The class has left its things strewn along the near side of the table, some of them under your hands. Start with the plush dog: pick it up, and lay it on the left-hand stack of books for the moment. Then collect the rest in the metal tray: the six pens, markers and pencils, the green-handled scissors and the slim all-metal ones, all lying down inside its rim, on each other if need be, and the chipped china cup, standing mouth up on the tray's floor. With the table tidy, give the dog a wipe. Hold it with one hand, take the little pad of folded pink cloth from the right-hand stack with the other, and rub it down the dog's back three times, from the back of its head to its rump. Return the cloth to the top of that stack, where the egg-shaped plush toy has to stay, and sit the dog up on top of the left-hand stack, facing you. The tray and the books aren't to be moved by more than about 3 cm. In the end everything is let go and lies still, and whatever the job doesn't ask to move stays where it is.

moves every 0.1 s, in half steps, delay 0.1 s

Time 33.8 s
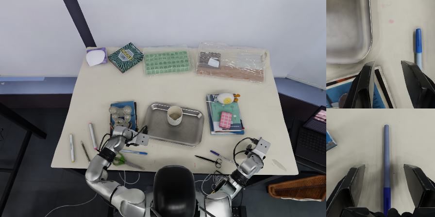C563 R612758330538570561585500447045e565732274 L471746330531595510481517403034e436700283

R510488503503500495492 L457498452491480505500
R510488503503500495492 L464498460493482505500
R513486502503502495495 L476512475496486503500
R513486502503502493500 L487526485497490501500
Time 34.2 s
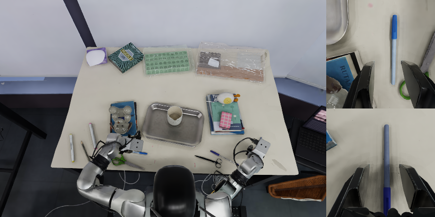C563 R613757330539569561585500447037e565732274 L465746324527596510489513402034e433697278

R508490502503502495500 L491530491497492501500
R507490503 L488528492498494504500
R505492503 L488522492
R505492503 L492518494
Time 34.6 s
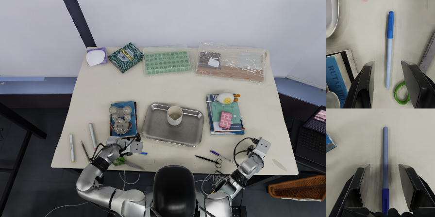C563 R613757330539569561584499447036e565732274 L465750323527596510491513401034e433698277

R505492503 L493518497
R505492503 L493522497
R505492503 L493524497
R505492503 L493522497
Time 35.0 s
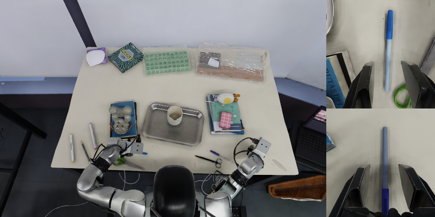C563 R613757330540569561584499446036e565732274 L465753323527596510491513401034e433699277

R503494504 L493516497
R502496501 L490510497
R502496501 L491506496
L491506496
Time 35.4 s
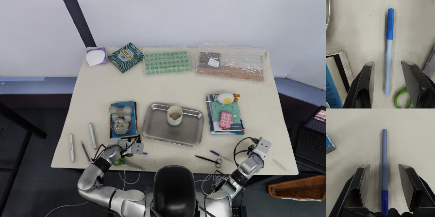C563 R613756330540568561584499446036e565731275 L465754324527596510491513401034e433699277

L491506496
L491506496
L491506496
L491506496
L491506496
L493504497
L496502498
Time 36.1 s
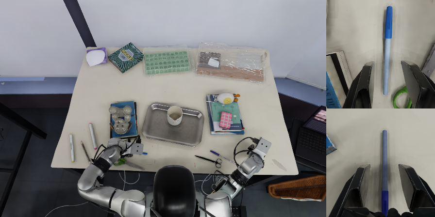C563 R613756330540568562584499446036e565731275 L464755323526596509492512401034e433700277

hold
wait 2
L501500503500502500495
L503502504500506500495
L506512505500508500494
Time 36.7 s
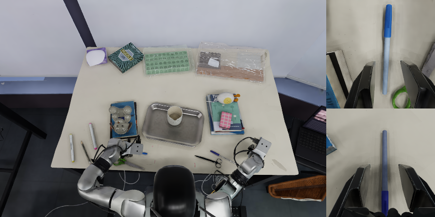C563 R613756330540568562584499446036e565731275 L465755323526596509490512401029e433700277

L507524503500508500494
L504524502498506499494
L499522502500502500494
L498514499500500500494
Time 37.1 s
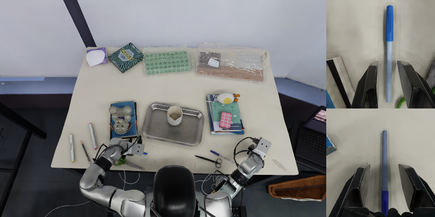C563 R613756330540568562584499446036e565731275 L465759324527596509488512402020e434702278

L501508498500500500494
L501502498498500499494
L501502498498500499494
L501502498498500499494
